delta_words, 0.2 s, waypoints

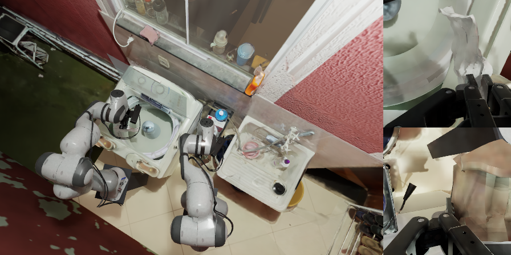R 67 1366 100, -2 92 -38, -55 -33 -77, 53. L -436 1434 282, -12 93 -35, -14 -37 -92, 10. Camera 1899, 0 98 19, 100 0 0

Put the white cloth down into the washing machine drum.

R left 23 away 8 tipaway 2 tipright 1 close 38 L left 7 down 35 near 3 tipaway 0 close 10
